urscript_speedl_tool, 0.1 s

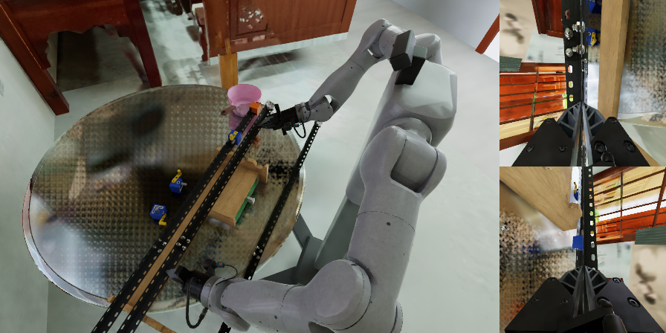R 44 805 853, -95 29 -7, -30 -94 15, 2. L -232 811 256, -85 34 40, 31 94 -14, 2. Camera 940, 0 78 62, 100 0 0

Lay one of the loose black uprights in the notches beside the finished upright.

speedl(in_tool([-0.005, -0.027, 0.010, -0.02, -0.02, -0.04]), a=5) # right
rq_move(255) # right
speedl(in_tool([0.001, 0.027, 0.007, 0.00, 0.00, 0.00]), a=5) # left
rq_move(255) # left
